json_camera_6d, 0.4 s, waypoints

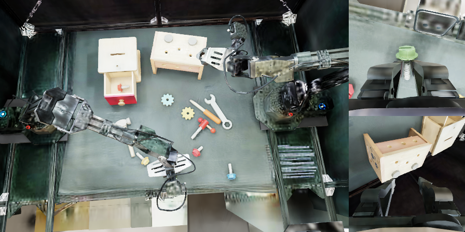R 102 -200 852, -50 -34 80, -83 -9 -56, 43. L -10 215 956, 9 52 85, -97 25 -5, 10. Camera 995, 0 -29 -96
{"right": {"position": [0.102, -0.200, 0.852], "rotation": [-0.262, 0.936, 0.235, -0.825, -0.092, -0.557], "gripper": 0.043}, "left": {"position": [-0.010, 0.215, 0.956], "rotation": [0.240, 0.817, -0.524, -0.967, 0.251, -0.052], "gripper": 0.010}}

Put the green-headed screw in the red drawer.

{"right": {"position": [0.103, -0.196, 0.866], "rotation": [-0.242, 0.938, 0.246, -0.849, -0.082, -0.521], "gripper": 0.043}, "left": {"position": [-0.019, 0.177, 0.894], "rotation": [0.238, 0.817, -0.526, -0.967, 0.251, -0.048], "gripper": 0.000}}
